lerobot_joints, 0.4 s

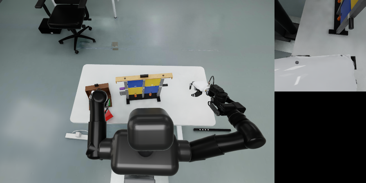R joints 160 -61 -88 102 -47 8 4, 400 -324 278, -3 50 -87, 98 18 7, 38, tips -54 108 197, -55 181 186, -64 128 153, -84 130 144, -104 131 134. L joints -104 7 84 -90 21 23 25, 414 387 52, -11 10 -99, 97 21 -9, 72, tips 39 106 194, 38 198 188, 56 130 159, 76 134 150, 96 137 141. Camera -93 30 1190, 47 2 -88, 3 -100 -1
{"right_j1.pos": 160.2, "right_j2.pos": -61.5, "right_j3.pos": -88.5, "right_j4.pos": 102.4, "right_j5.pos": -46.7, "right_j6.pos": 7.5, "right_j7.pos": 4.1, "right_grip.pos": 38, "right_thumb_x.pos": -53.6, "right_thumb_y.pos": 108.3, "right_thumb_z.pos": 196.7, "right_index_x.pos": -55.0, "right_index_y.pos": 181.3, "right_index_z.pos": 186.2, "right_middle_x.pos": -63.5, "right_middle_y.pos": 128.3, "right_middle_z.pos": 152.6, "right_ring_x.pos": -84.0, "right_ring_y.pos": 130.5, "right_ring_z.pos": 144.3, "right_little_x.pos": -103.5, "right_little_y.pos": 130.9, "right_little_z.pos": 133.9, "left_j1.pos": -104.0, "left_j2.pos": 6.5, "left_j3.pos": 84.0, "left_j4.pos": -90.1, "left_j5.pos": 21.5, "left_j6.pos": 22.7, "left_j7.pos": 25.1, "left_grip.pos": 77, "left_thumb_x.pos": 38.7, "left_thumb_y.pos": 106.4, "left_thumb_z.pos": 194.3, "left_index_x.pos": 38.4, "left_index_y.pos": 198.1, "left_index_z.pos": 187.9, "left_middle_x.pos": 55.6, "left_middle_y.pos": 130.4, "left_middle_z.pos": 159.0, "left_ring_x.pos": 75.7, "left_ring_y.pos": 134.3, "left_ring_z.pos": 150.1, "left_little_x.pos": 95.6, "left_little_y.pos": 137.5, "left_little_z.pos": 141.0}

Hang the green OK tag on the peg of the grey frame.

{"right_j1.pos": 160.2, "right_j2.pos": -61.5, "right_j3.pos": -88.5, "right_j4.pos": 102.4, "right_j5.pos": -46.7, "right_j6.pos": 7.5, "right_j7.pos": 4.1, "right_grip.pos": 43, "right_thumb_x.pos": -53.7, "right_thumb_y.pos": 109.0, "right_thumb_z.pos": 196.7, "right_index_x.pos": -55.1, "right_index_y.pos": 180.6, "right_index_z.pos": 186.3, "right_middle_x.pos": -63.5, "right_middle_y.pos": 128.3, "right_middle_z.pos": 152.6, "right_ring_x.pos": -84.0, "right_ring_y.pos": 130.5, "right_ring_z.pos": 144.3, "right_little_x.pos": -103.5, "right_little_y.pos": 130.9, "right_little_z.pos": 133.9, "left_j1.pos": -104.4, "left_j2.pos": 9.7, "left_j3.pos": 83.0, "left_j4.pos": -91.4, "left_j5.pos": 21.6, "left_j6.pos": 25.6, "left_j7.pos": 21.5, "left_grip.pos": 82, "left_thumb_x.pos": 38.8, "left_thumb_y.pos": 106.7, "left_thumb_z.pos": 194.3, "left_index_x.pos": 38.4, "left_index_y.pos": 198.0, "left_index_z.pos": 187.9, "left_middle_x.pos": 55.6, "left_middle_y.pos": 130.4, "left_middle_z.pos": 159.0, "left_ring_x.pos": 75.7, "left_ring_y.pos": 134.3, "left_ring_z.pos": 150.0, "left_little_x.pos": 95.6, "left_little_y.pos": 137.5, "left_little_z.pos": 141.0}
